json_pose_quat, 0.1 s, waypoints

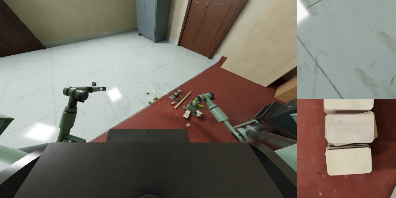R 571 -465 85, 16 -12 -98, -62 -79 0, 74. L 675 456 366, 74 1 -67, -2 -100 -3, 75. Base. Camera 104 2 941, 61 0 -79, 0 -100 1
{"right": {"position": [0.571, -0.465, 0.085], "rotation": [0.031, 0.941, -0.325, 0.095], "gripper": 0.074}, "left": {"position": [0.675, 0.456, 0.366], "rotation": [0.009, -0.914, 0.012, -0.406], "gripper": 0.075}, "base": [0.000, 0.000, 0.000]}

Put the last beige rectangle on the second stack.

{"right": {"position": [0.571, -0.464, 0.099], "rotation": [0.046, 0.935, -0.320, 0.143], "gripper": 0.075}, "left": {"rotation": [0.007, -0.914, 0.016, -0.406]}, "base": [0.000, 0.000, 0.001]}
